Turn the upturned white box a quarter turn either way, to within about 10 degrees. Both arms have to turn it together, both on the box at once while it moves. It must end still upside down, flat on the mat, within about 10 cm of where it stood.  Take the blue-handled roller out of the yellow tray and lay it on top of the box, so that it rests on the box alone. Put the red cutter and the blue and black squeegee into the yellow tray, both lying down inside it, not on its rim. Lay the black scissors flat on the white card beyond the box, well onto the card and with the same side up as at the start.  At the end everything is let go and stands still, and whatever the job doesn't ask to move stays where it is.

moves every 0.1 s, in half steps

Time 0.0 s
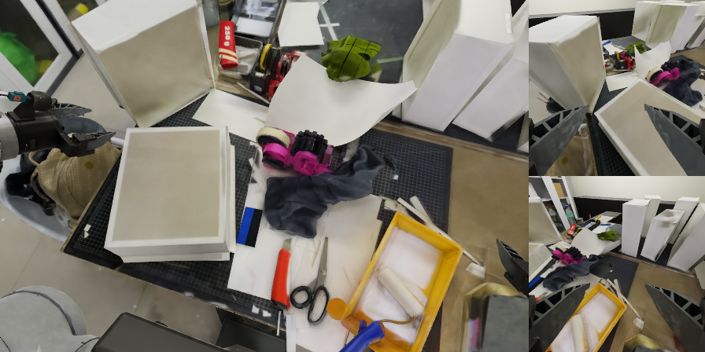C564 R605630286494556583600499508082e577598162 L418636347552561560575501434083e368608233

R479506507497492499500
R457512517494486496500
R422520531489474493500
R399528538487466492500
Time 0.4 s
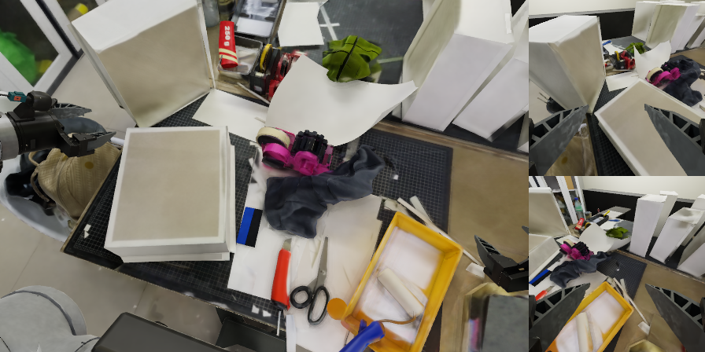C564 R594632290487560579598496520082e581597165 L418636347552561560575501434083e368608233

R382532544484460491500
R378534544484458489500
R374532545484456489500
R376532544484456491500
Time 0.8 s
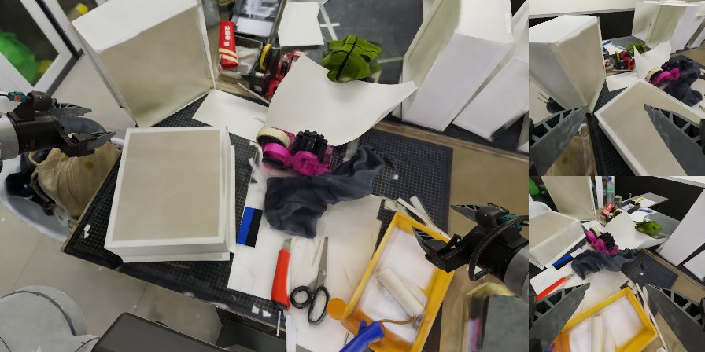C564 R571638299471570565588493547082e591593180 L418636347552561560575501434083e368608233

R374532547484456491500
R376534546484458489500
R376534546484458489500 L496510495496508508500
R376534544484458489500 L494522487492516515500
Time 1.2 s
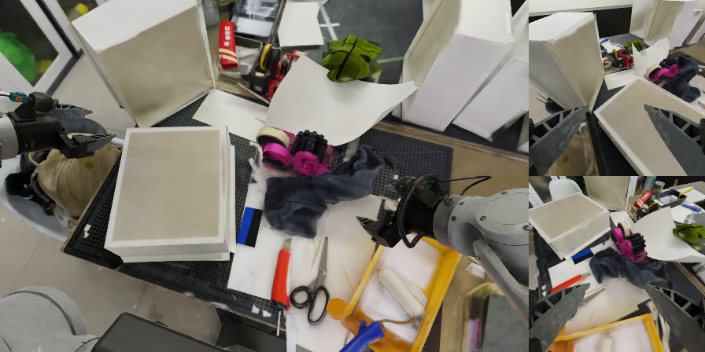C564 R547645308460579547570493571082e599589205 L418637346552563557572502431083e367606235

R376534544484456489500 L488536483487524525500
R375532542484456489500 L484546478484532533500
R377534542485458488500 L479560469483536537500e493476542
R378534544485458488500 L475574462482538540500e496488537
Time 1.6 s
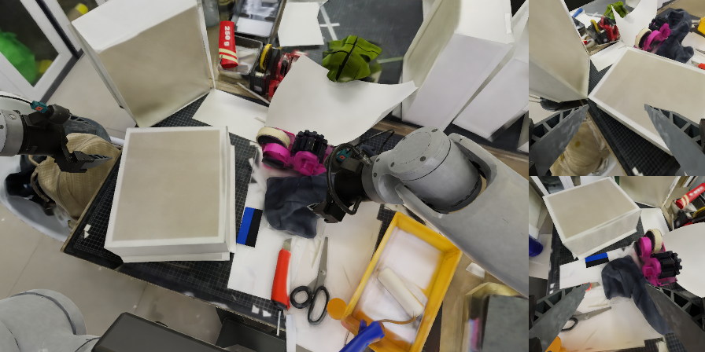C564 R523651317456586525547498588082e595584237 L414648340545581537552509415083e366600242

R377534542484458489500 L479568463481538536500
R376534544485458488500e400472652 L482562466481538536500
R376534544488462489500e386478636 L484552472481538538500
R378532544488466489500 L488542477481538538500
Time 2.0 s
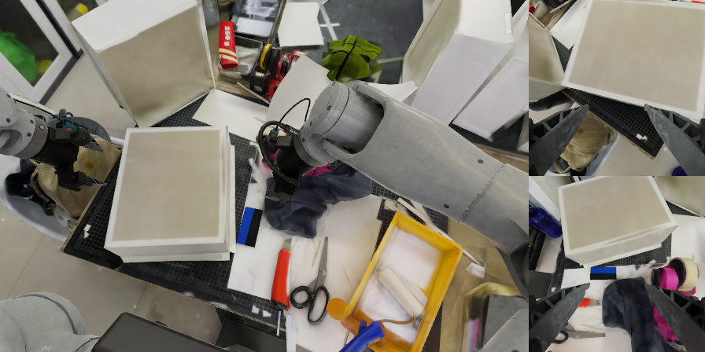C564 R500657326458591504521505598082e576581265 L409660333527595514524507403083e365595252

R388534538486462490500 L490530484482536535500e508492567
R397536533485456486500 L494524489482534534500e512496566
R428540524490470489500 L501524497490522520500
R452544514496486495500 L501530497497510510500
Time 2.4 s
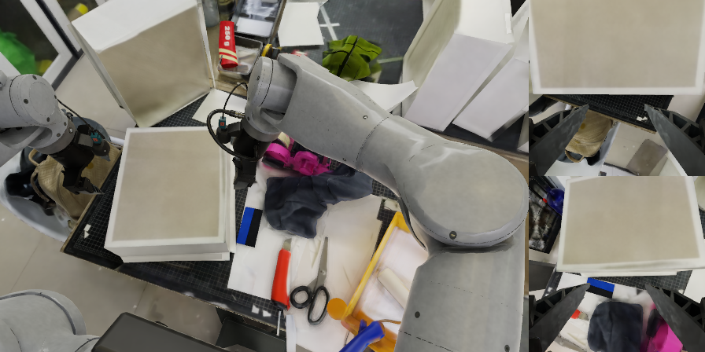C564 R483664332465593488499513599082e551582281 L408666331510600501504500400083e367593263

R484530503497494499500 L497522497
R496512499 L499508496
hold
hold
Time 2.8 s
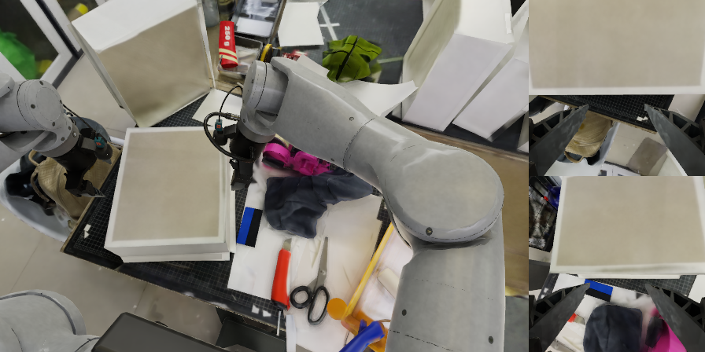C564 R482666333466593486497514599082e548585282 L408668330509600500503500400083e367593263

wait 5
R496530501 L494524500
R491560503499498498500 L489546499
R489548498 L494534496
R482544498 L507538496
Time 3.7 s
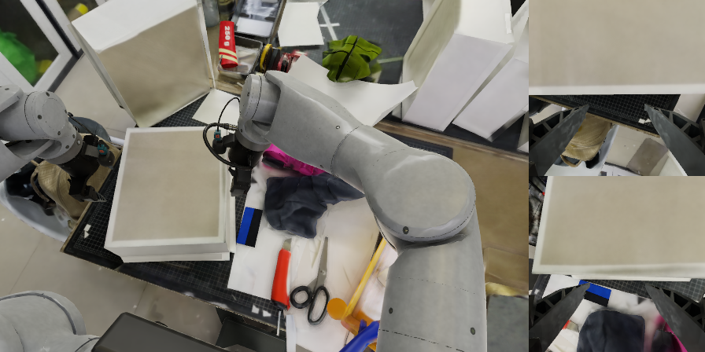C564 R480675333467593485496514599082e545590283 L407675330509600501503501400083e367593264

R484554501 L515554501
R484540497 L515540495
R482514496 L516514497
R485500501 L513500502
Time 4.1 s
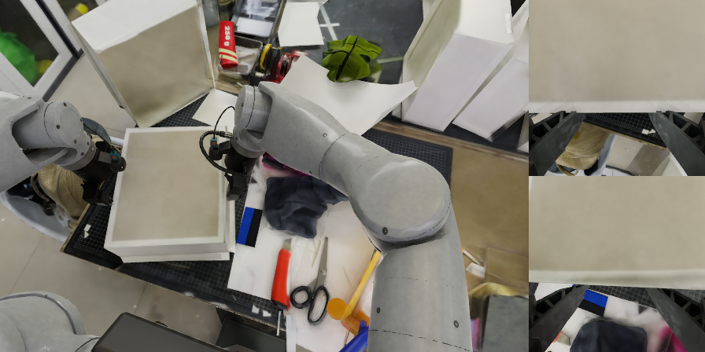C564 R478681333467593485496514599082e542594284 L410680330508600501503500400083e368592267

R490498501 L511500501
R492496501 L511500501
R492496501 L511498501
R484496491500506500500 L506498504499506498500
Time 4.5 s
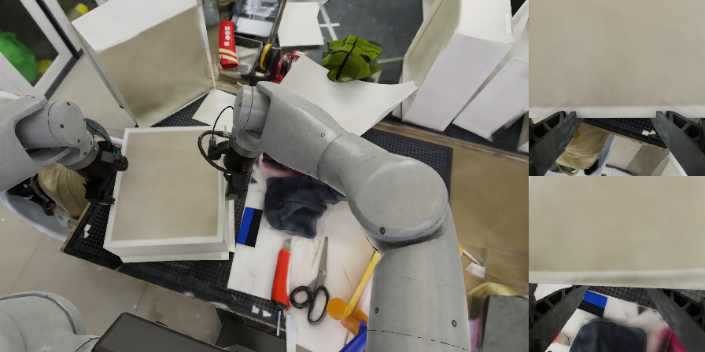C564 R477681333468594486498514599082e542594284 L410681331508600501503500400083e369592268

R478496478501514502500 L497498510499514498500
R463492460499522504500 L484498516499524498500
R455490448499528504500 L480496522499532498500
R446490440499530504500 L479496524499534498500
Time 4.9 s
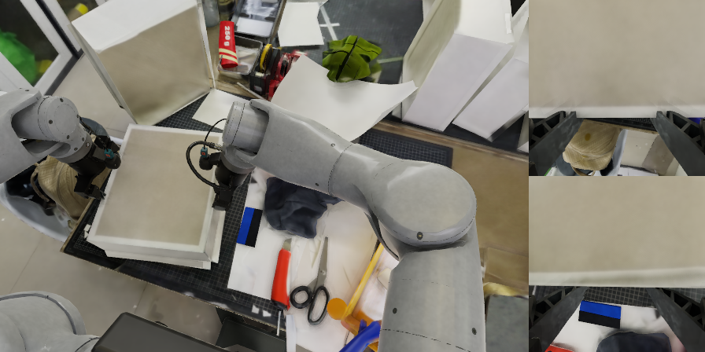C564 R472682326467594493517513598082e548595282 L406680335508600500485501401083e369591270

R443490439500532506500 L481498525499534498500
R456490456500520506500 L489498516498524501500
R455490454498522507500e514526491 L491498518498524501500
R447490450499532504500e508526491 L491498524499534498500
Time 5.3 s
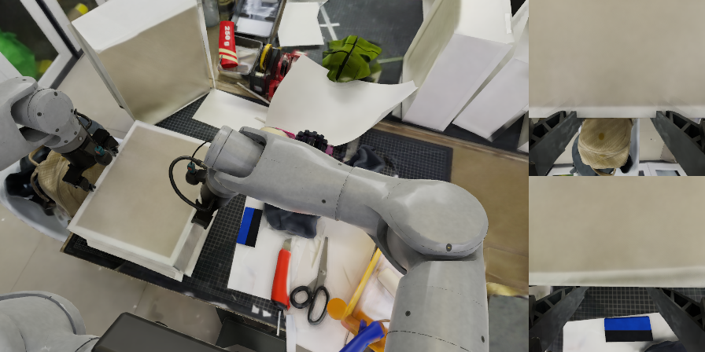C564 R464682316466594500538513592082e553602280 L402680340508600498464501407083e371590273

R459490459499518504500 L497500516499524498500
R462490462500522506500 L505500520498524501500
R458490457501534504500e498528494 L512498530500534500500
R454492452501538504500e488508502 L524498534500540500500e531468553
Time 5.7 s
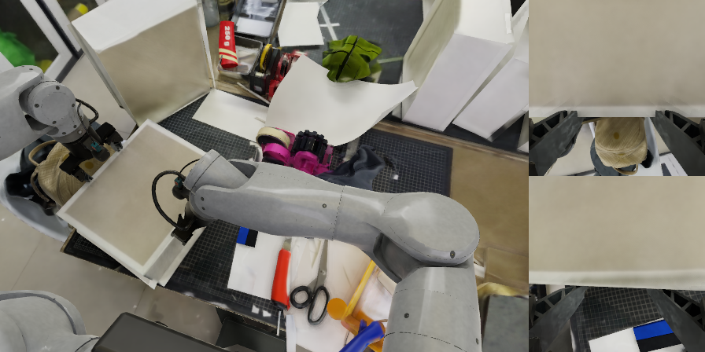C564 R458682308466594507556514582082e553608278 L402680345507600496444500417083e374588279

R458492457501538502500 L531500534497538499500e536464557
R460490463503538501500 L536494537497540499500
R459490467503538503500 L537498536500540500500
R455492467501536504500e461510509 L541502528500540500500
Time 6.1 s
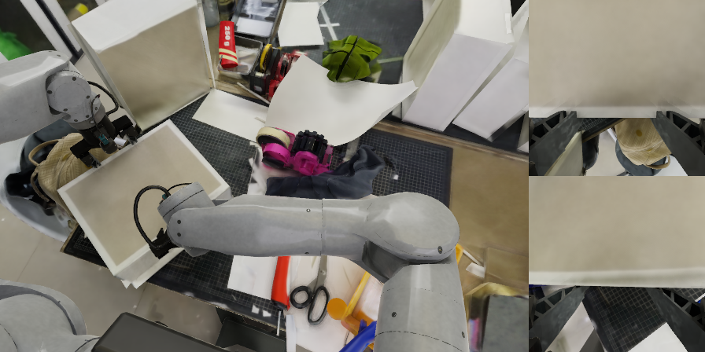C564 R450681301469594518578514561082e548610279 L409680352505600494422500437083e381583290

R454494469501536502500e450512508 L542500526498540501500
R453492474502536499500 L544500523498538501500
R450492477501536502500 L545500521500538500500
R447494480501536502500 L546500516500540500500e541480533
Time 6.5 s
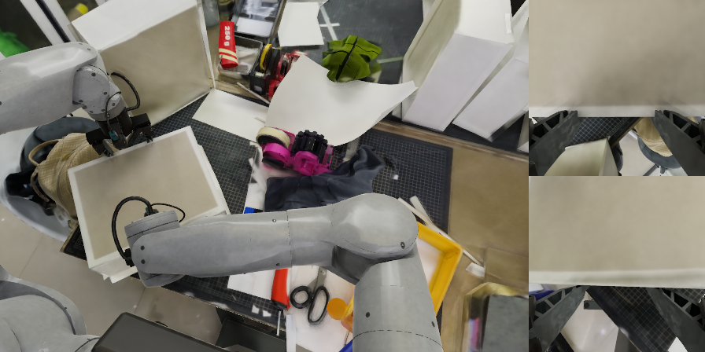C564 R442681296476594526592513537082e537614280 L417680357503600492408500462083e388581297

R451494485501534502500 L544500512499536498500e540478531
R465494491501522502500e452486508 L528498507498524501500
R472494497501518502500e461474509 L520500504500518500500
R478496503502518499500 L522500503500518500500
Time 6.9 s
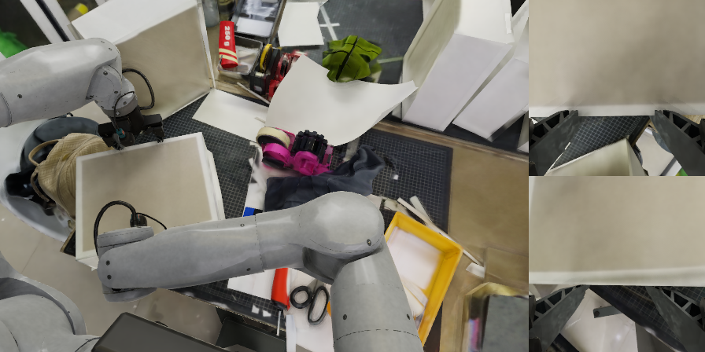C564 R435680293480593530597515520082e527613281 L423680359502600492402500479083e393579301

R478496503502516499500 L525500498498518501500
R482498504502514499500 L523500499500516500500
R487498504502512499500e474480505 L518502498500512500500
R493500504500506500500e484474508 L511502496497506499500e515486508
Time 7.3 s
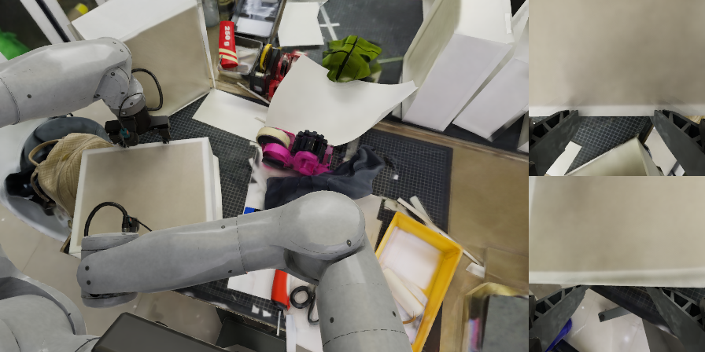C564 R432680293482593531598515511082e521612281 L426680359501600492401500488083e395578302

R494498508502504499500 L511502494497506499500e515482508
R493496511502508499500 L507500496500508500500
R492496509502510499500 L511500496500510500500
R492498509502510499500 L513500494498510501500
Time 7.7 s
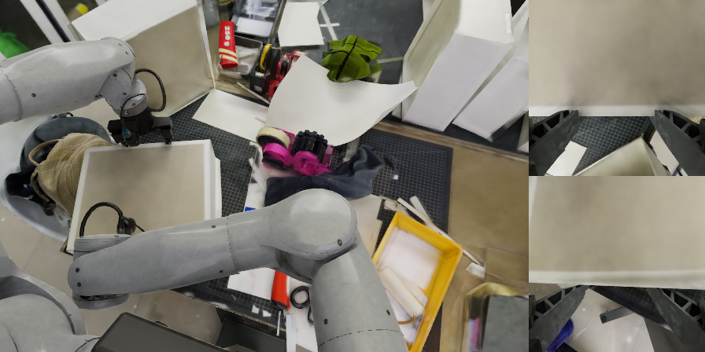C564 R430680293484593532599515507082e518611281 L428679359501600492400500493083e397576303

R494498508502508499500e482480504 L511500494498508501500
R499498509e489480504 L508502493
R502496512 L504502494e508492504
R502498512 L504502494
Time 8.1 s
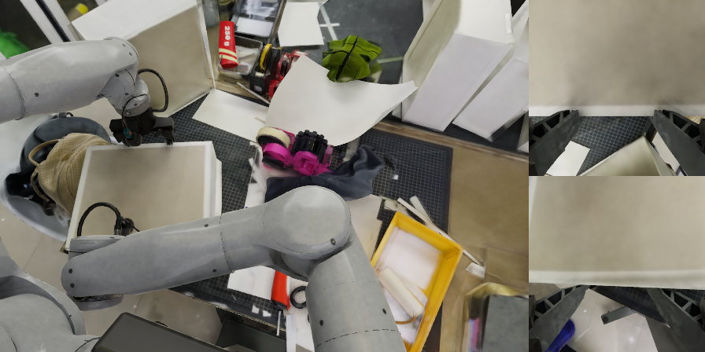C564 R429680293485593532599514505082e516609281 L429679359500600492400500495083e398576303

R502498512 L502502493
R504498511 L504502492
R503498509 L504502492
R503498509 L504502492
R504498511 L504502492
R503498509 L504502492
R503498509 L504502492
R504498511 L504502492
R504498511 L504502492
R512480492489502499500 L503488508
R523462473476502498500 L501472523
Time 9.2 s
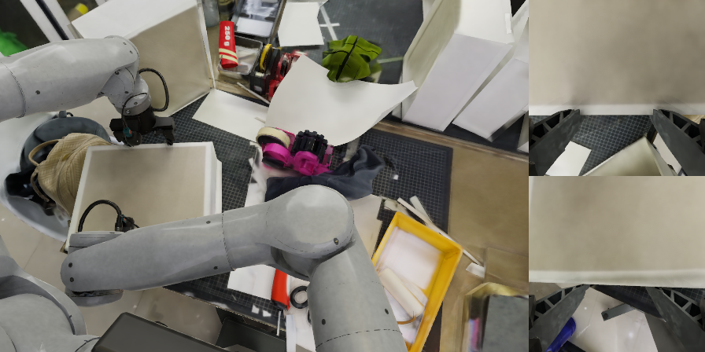C564 R431678291486595527599514503082e518608282 L429678359501600491400500496083e398574303

R550434479466502499480 L500440525
R573416490461504498480e573456517 L501414515
R602428520482510496490e594444515 L470414500511498496500
R623446539502512493500 L439424487519494494500
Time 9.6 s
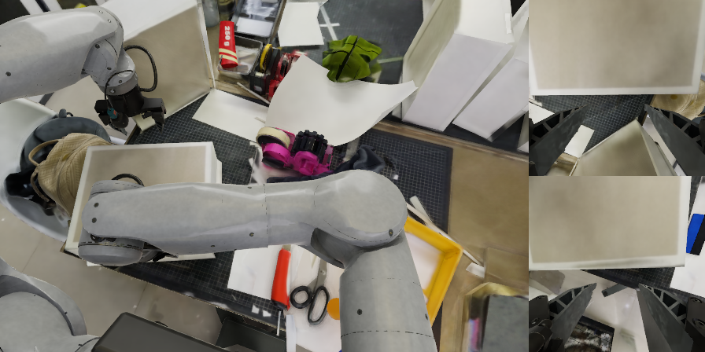C564 R446665289489599508599511497063e532601284 L424663361501600495400501495083e393571297

R634474539504514492500 L410450471524488490500
R634490546504516492500 L401468468528488488500
R631514549504516492500e602464476 L399480464529488486500
R625528553504516492500e593466470 L404480467530488483500
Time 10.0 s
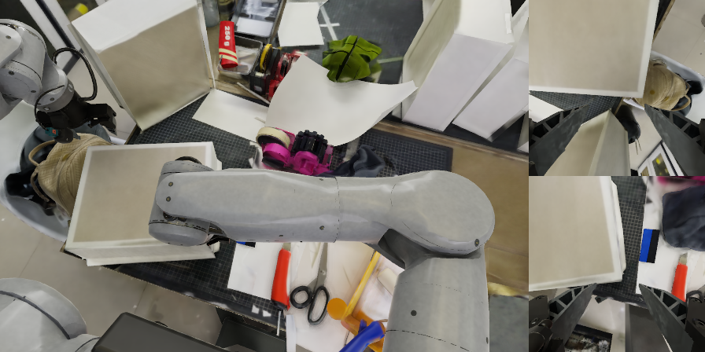C564 R471665298494599511599507488063e552597281 L401657354504599514401506489083e371585273

R623546558503514490500 L418482471528488482500
R612560555503514490500 L420482474526488485500
R573588541501516491500 L421486472519492494500e478448410
R536608530501516491500 L418488471515494499500e483448419
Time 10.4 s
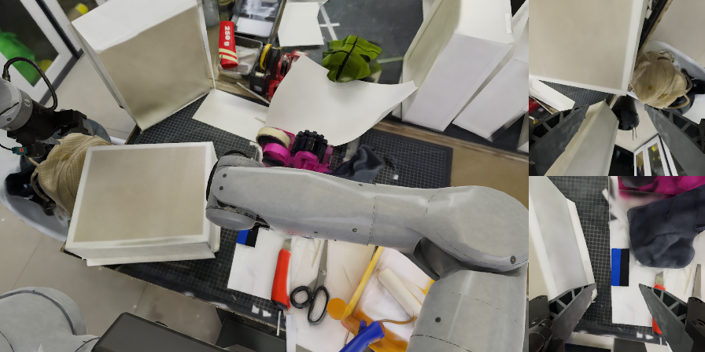C564 R489679309502599515597501478063e562598276 L391654351513595529403518485083e366595257

R512594511498510494500e477528508 L439490476510496503500e490460446
R499568498e479518507 L470498485
R498532501 L496500495
R499510498
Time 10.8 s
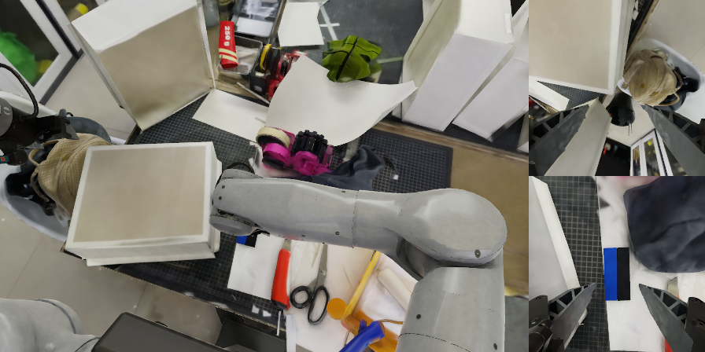C564 R490691310504599514597499475063e559603277 L386654349511594531403517484083e365591251

hold
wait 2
R500504500
R499508498
R499512498
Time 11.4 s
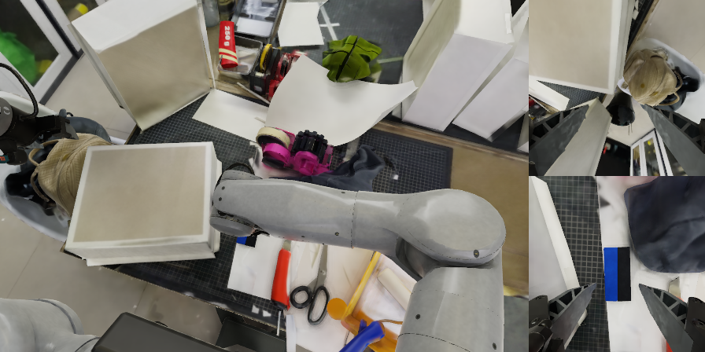C564 R490692310504599514597500475063e559603277 L386654349511594532403517484083e365591251

R499512498
R499510498
R499510496500498500500
R499512496
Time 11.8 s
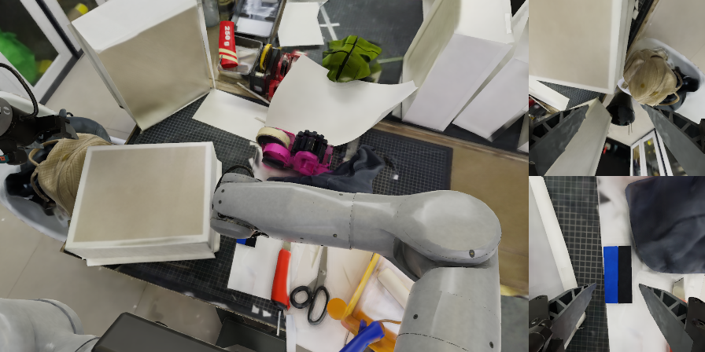C564 R490694309504599514597500475063e558604277 L386654349511594532403517484083e365591251

R499512496
R499512498500498500500
R499510498
R501510497
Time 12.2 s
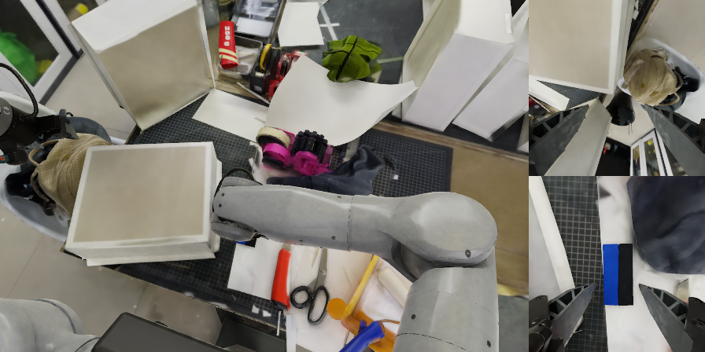C564 R490696309503599514597500476063e558605277 L386654349511594532403517484083e365591251

R499510498
R499512498
R499512498
R502512499
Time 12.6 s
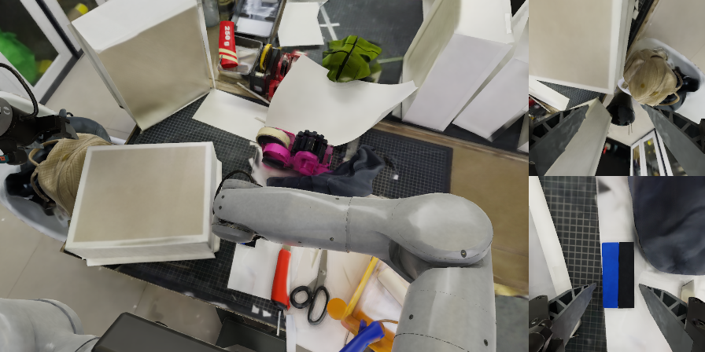C564 R489698309503599514597500476063e557606277 L386654349511594532403517484083e365591251

R500512500
R500500500
R500500500
R500500500
R502498499
R501496497
R501496497
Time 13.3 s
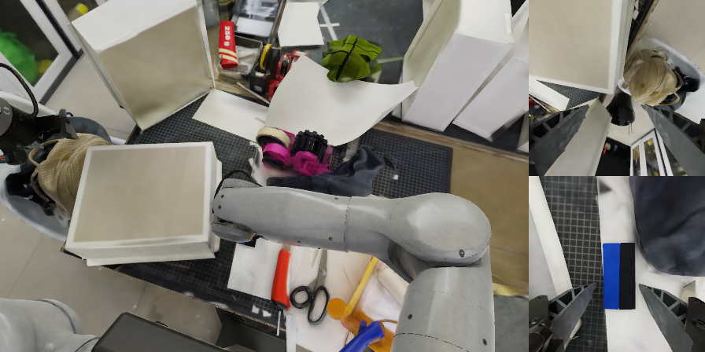C564 R489698309503599514597500476063e557606277 L386654349511594532403517484083e365591251

hold
hold
hold
R501498497500500500460
R503498497498498501460
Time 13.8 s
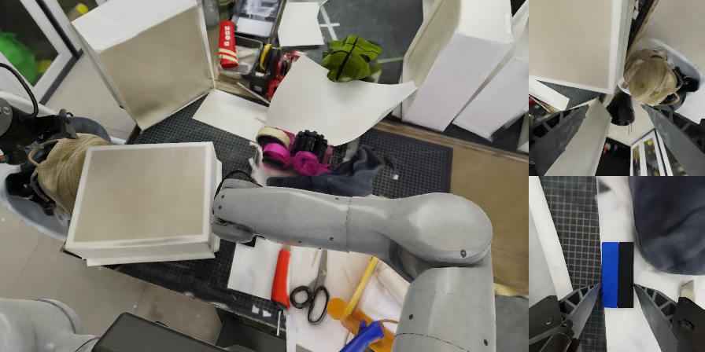C564 R490698309503599514597500477048e558606277 L386654349511594532403517484083e365591251

R503480497498498501460
R502464499500500500460
R499448503502500499460
R499440503502500499460
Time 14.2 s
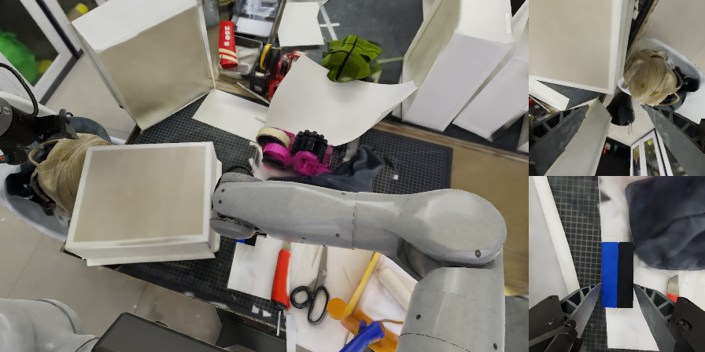C564 R490690308504599513597499477047e559602277 L386654349511594532403517484083e365591251

R497450505
R499462504
R501482502
R501494502
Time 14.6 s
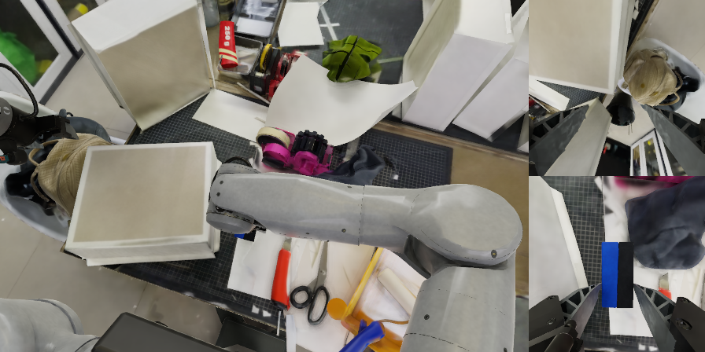C564 R490684309504599514597500477047e560599277 L386654349511594532403517484083e365591251

hold
hold
R518476496500490500490
R534452495500480500490
R574440494501470502490
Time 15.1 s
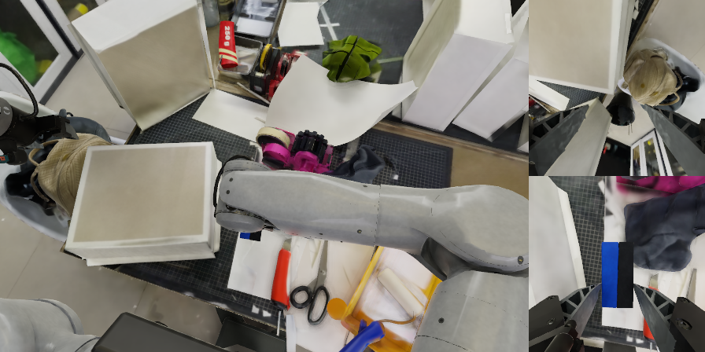C564 R494678307502599513599500489047e566595273 L386654349511594532403517484083e365591251

R604442488503464501490
R628460484502468499490
R633478482502470499490e598462397
R638492478500472500490e590476385
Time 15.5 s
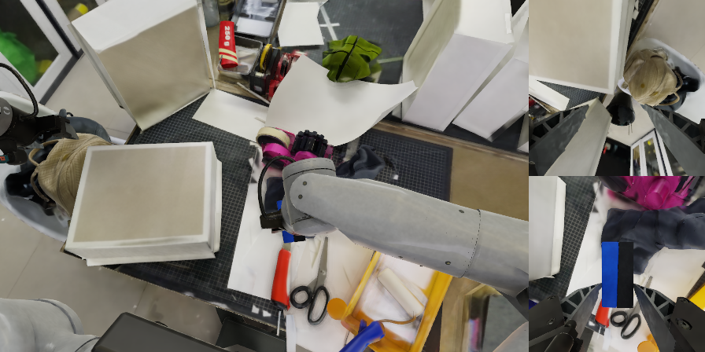C564 R518671303498599514599500517047e585587256 L386654349511594532403517484083e365591251

R640496478500470500490
R638500477500470500490
R637502475498472501490
R634502472498472501490e524438403
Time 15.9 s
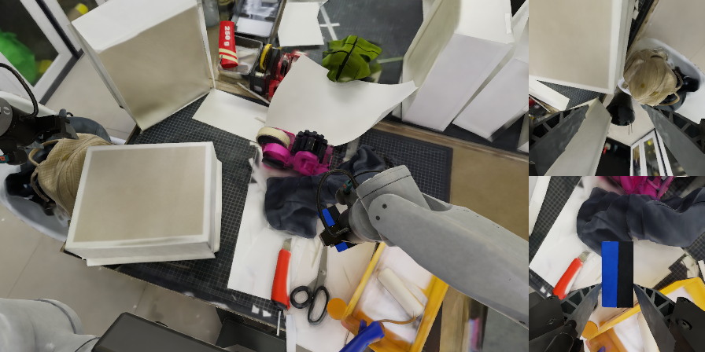C564 R543671299493599513591501542047e597585234 L386654349511594532403517484083e365591251

R643498475499472498490
R656494475499466498490e507444415
R671496469499464498490e507462413
R681516460497456499490e503474429
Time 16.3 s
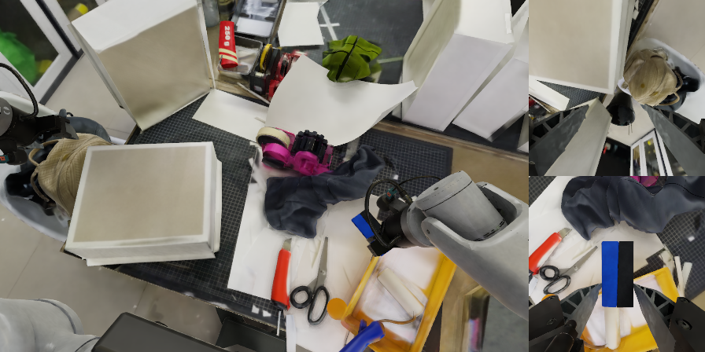C564 R564672297490598514581499558047e598577223 L386654349511594532403517484083e365591251

R687534454495450497490e502484449
R659566452492450496490e500496487
R617592460492458494490
R553580476494480496490
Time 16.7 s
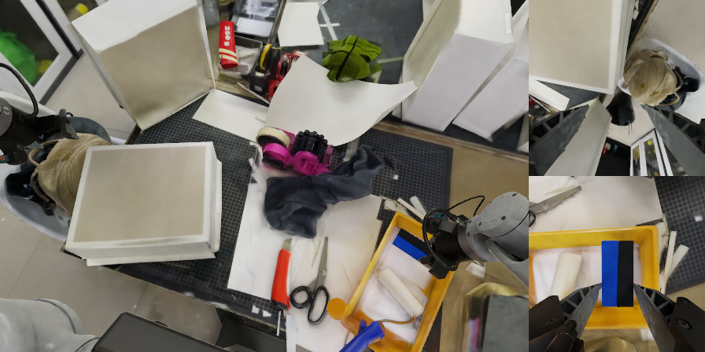C564 R589684291489599510560499580047e599576221 L386654349511594532403517484083e365591251

R515558489497494499490
R504544494
R501536497
R499522498498500501514
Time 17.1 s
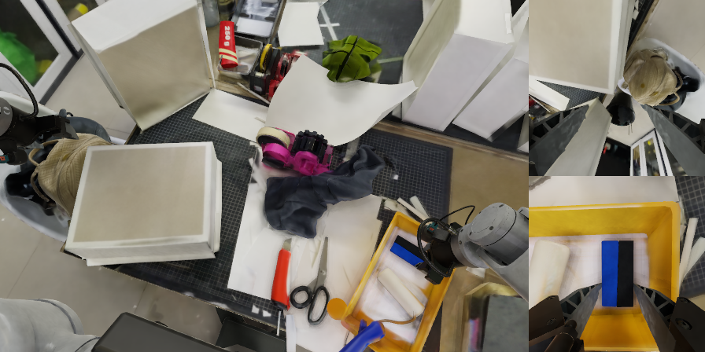C564 R590693290488599509559500581047e598579225 L386654349511594532403517484083e365591251

R499510498498500501511
R500502500500498500508
hold
hold
